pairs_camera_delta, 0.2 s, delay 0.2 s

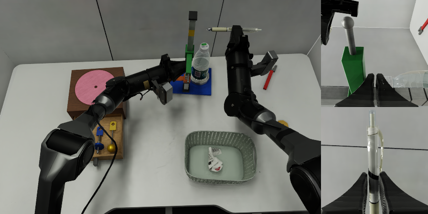R 207 -205 749, 4 -93 36, 4 36 93, 10. L 81 -126 836, 92 -34 18, 2 50 87, 0. Camera 880, -3 -48 -88

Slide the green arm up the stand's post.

R: position x=-1 y=+0 z=+1 rotation rx=-0.1 ry=+0.2 rz=-0.2 grip=-10 | L: position x=-3 y=-37 z=-69 rotation rx=+1.2 ry=+0.3 rz=+0.0
